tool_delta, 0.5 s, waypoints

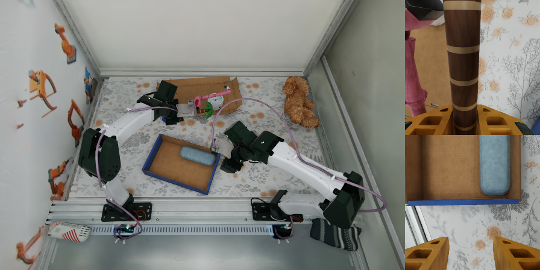R 90 787 337, -41 90 14, 34 0 94, 36. L -91 804 567, 37 83 42, 11 41 -91, 16. Camera 946, 0 87 50, 100 0 0

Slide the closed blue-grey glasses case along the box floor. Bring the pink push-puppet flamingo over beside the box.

R508499498499507498499 L535555539477476520484
